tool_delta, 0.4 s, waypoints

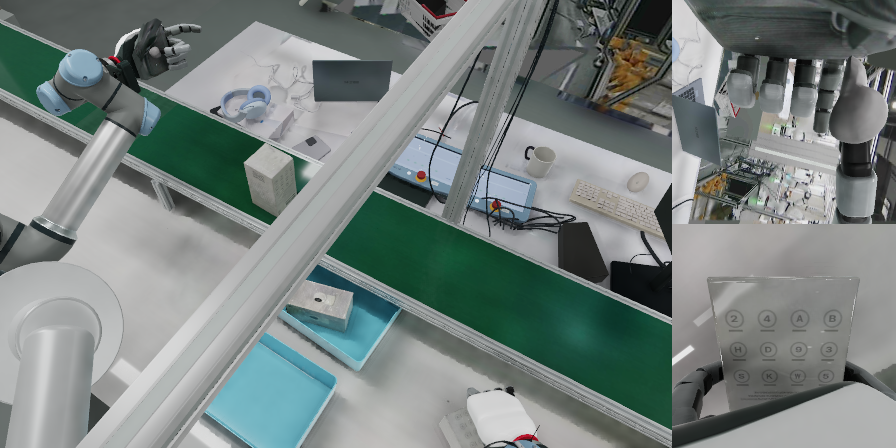R 341 1180 268, -1 100 -1, -38 0 92, 94, tips -28 62 215, -29 178 215, -33 93 138, -54 91 136, -77 93 132. L -377 738 1105, 97 -22 2, 2 21 98, 106, tips 5 64 206, 3 192 204, 21 107 130, 41 110 127, 63 116 119. Camera 1278, 0 82 58, 100 0 0

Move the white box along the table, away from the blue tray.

R499500510500500498453t500500500i500499500 L500500500
